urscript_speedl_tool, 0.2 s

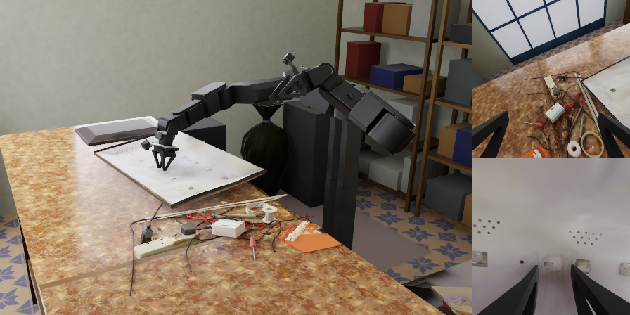R -296 705 1827, -16 98 -15, -67 0 74, 35. L 131 348 1519, -86 38 -34, -22 31 92, 99. Camera 767, 0 34 94, 100 0 0

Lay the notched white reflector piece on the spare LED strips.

speedl(in_tool([0.002, -0.001, 0.017, -0.03, -0.02, 0.16]), a=5) # right
rq_move(165) # right
speedl(in_tool([0.000, 0.000, 0.000, 0.00, 0.00, 0.00]), a=5) # left
rq_move(3) # left
